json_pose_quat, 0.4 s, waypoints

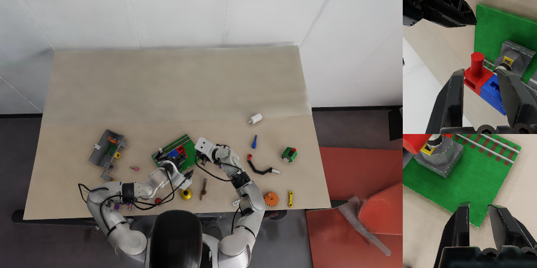R 371 -31 47, 27 59 -77, 92 -39 2, 18. L 328 37 108, 62 -37 -69, -43 57 -70, 30. Camera 26 -43 1092, 38 1 -92, 4 -100 1
{"right": {"position": [0.371, -0.031, 0.047], "rotation": [0.180, -0.781, -0.523, -0.291], "gripper": 0.018}, "left": {"position": [0.328, 0.037, 0.108], "rotation": [0.236, -0.341, 0.855, -0.313], "gripper": 0.030}}

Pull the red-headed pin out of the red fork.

{"right": {"position": [0.373, -0.032, 0.045], "rotation": [0.184, -0.786, -0.515, -0.287]}, "left": {"position": [0.328, 0.036, 0.110], "rotation": [0.240, -0.335, 0.855, -0.316], "gripper": 0.029}}
